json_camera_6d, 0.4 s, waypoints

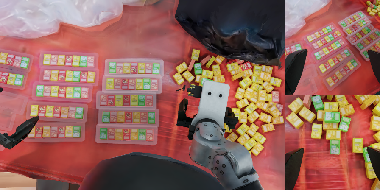R 138 25 769, 15 -39 91, 97 21 -7, 82. L -225 20 629, 52 -47 71, 79 58 -19, 82. Camera 799, 0 -22 -98
{"right": {"position": [0.138, 0.025, 0.769], "rotation": [0.169, -0.894, -0.414, 0.975, 0.214, -0.065], "gripper": 0.082}, "left": {"position": [-0.225, 0.020, 0.629], "rotation": [0.327, -0.662, -0.675, 0.792, 0.582, -0.186], "gripper": 0.082}}

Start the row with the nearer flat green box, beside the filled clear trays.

{"right": {"position": [0.139, 0.018, 0.775], "rotation": [0.186, -0.904, -0.384, 0.971, 0.229, -0.068], "gripper": 0.026}, "left": {"position": [-0.225, 0.020, 0.629], "rotation": [0.327, -0.662, -0.675, 0.792, 0.582, -0.186], "gripper": 0.082}}
